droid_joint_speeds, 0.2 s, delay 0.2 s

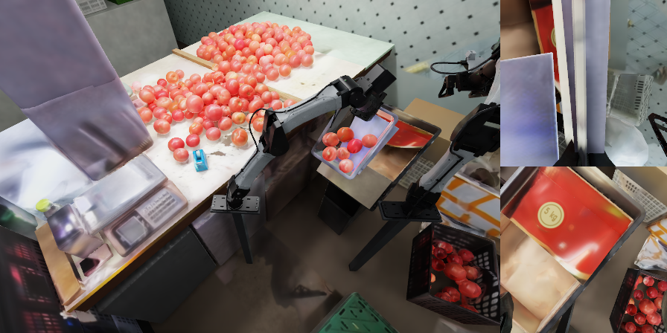R joints -28 93 115 -87 -13 -23, 314 -470 317, 47 -1 -88, -3 -100 -1, 98. L joints -70 125 143 -57 -20 -104, 246 -171 314, 57 -56 -60, 40 -44 80, 3. Camera -468 177 855, 62 11 -78, 9 -99 -8

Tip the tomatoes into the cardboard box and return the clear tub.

[-0.01, 0.00, 0.00, -0.01, -0.01, -0.01, 0.00, 0.00, 0.24, -0.01, 0.60, -0.09, 0.17, 1.00]
